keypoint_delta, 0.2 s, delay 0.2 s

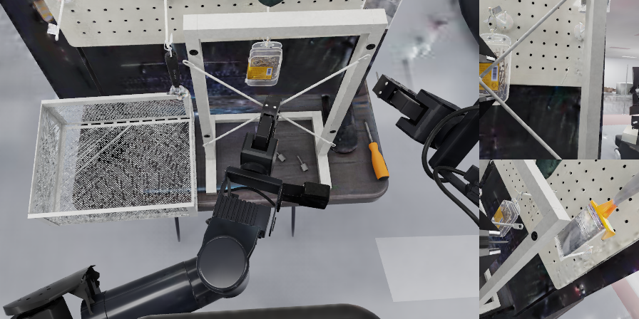R 216 502 334, -34 46 82, 83 56 3, 13. L 59 643 384, 27 3 96, 2 100 -3, 34. Camera 925, 0 91 41, 100 0 0

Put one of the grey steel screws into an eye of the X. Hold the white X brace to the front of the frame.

R494495508512505501490491500 L511505505493464503495533500
